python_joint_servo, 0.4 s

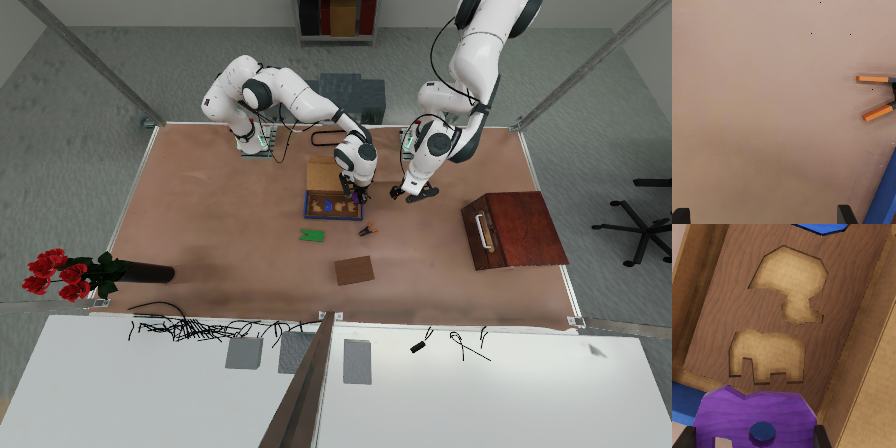R joints 73 53 -21 -67 17 118 125, 395 131 116, 2 -1 -100, -96 -30 -2, 66. L joints -12 -6 -12 -134 -3 126 -42, 443 322 240, 0 0 -100, 33 -94 0, 79. Camera 854 35 1063, -31 -2 -95, -2 100 -1
right.servo_j([1.275, 0.920, -0.362, -1.168, 0.290, 2.057, 2.185])
right.gripper.move(0.066)
left.servo_j([-0.217, -0.103, -0.203, -2.332, -0.044, 2.193, -0.733])
left.gripper.move(0.079)

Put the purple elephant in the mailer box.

right.servo_j([1.249, 0.991, -0.343, -1.090, 0.321, 2.047, 2.192])
right.gripper.move(0.025)
left.gripper.move(0.080)
